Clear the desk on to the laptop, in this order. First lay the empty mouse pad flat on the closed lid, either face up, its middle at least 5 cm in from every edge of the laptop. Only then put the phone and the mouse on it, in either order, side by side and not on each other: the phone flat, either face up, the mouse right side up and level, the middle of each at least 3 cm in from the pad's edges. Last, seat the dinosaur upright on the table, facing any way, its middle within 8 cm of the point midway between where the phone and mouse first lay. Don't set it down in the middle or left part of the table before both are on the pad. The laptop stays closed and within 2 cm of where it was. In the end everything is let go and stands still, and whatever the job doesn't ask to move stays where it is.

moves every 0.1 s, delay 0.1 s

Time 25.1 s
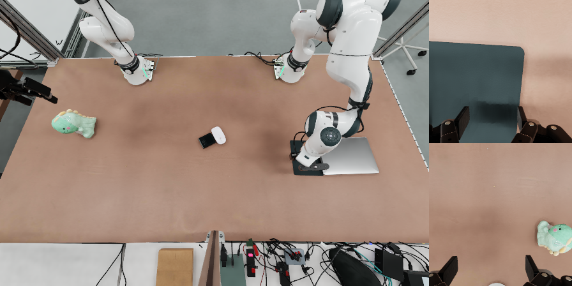C570 R361620331505600507400505497090e364568443 L619732312513599501401513497068e615590402

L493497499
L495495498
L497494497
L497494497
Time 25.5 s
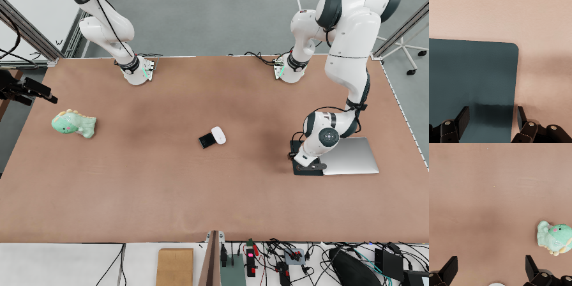C570 R361620331505600507400505497090e364568443 L617732312512599502401512497068e615591402

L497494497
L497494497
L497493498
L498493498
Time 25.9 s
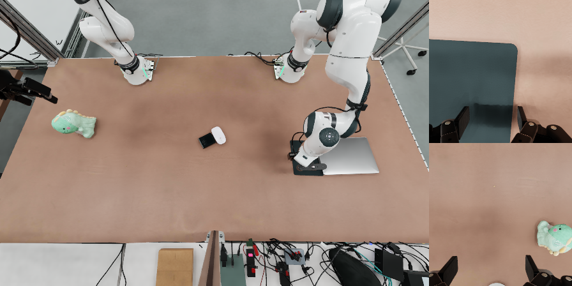C570 R361620331505600507400505497090e364568443 L617732312511599501401511497068e615591402

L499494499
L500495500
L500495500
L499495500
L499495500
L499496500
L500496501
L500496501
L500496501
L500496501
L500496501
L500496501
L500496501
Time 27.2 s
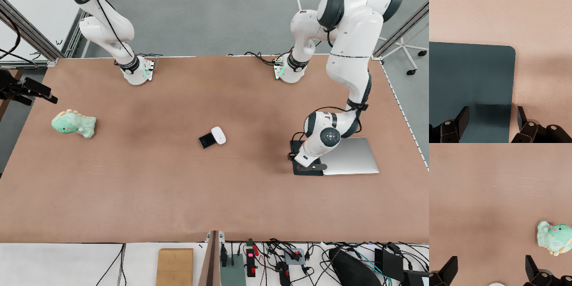C570 R361620331505600507400505497090e364568443 L617731311511599501401511497068e616590402

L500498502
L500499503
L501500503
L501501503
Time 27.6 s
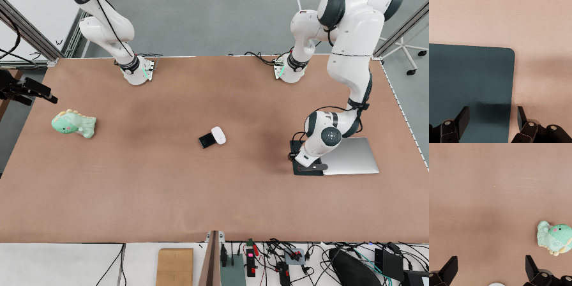C570 R361620331505600507400505497090e364568443 L617731311510599500401510498068e616590402

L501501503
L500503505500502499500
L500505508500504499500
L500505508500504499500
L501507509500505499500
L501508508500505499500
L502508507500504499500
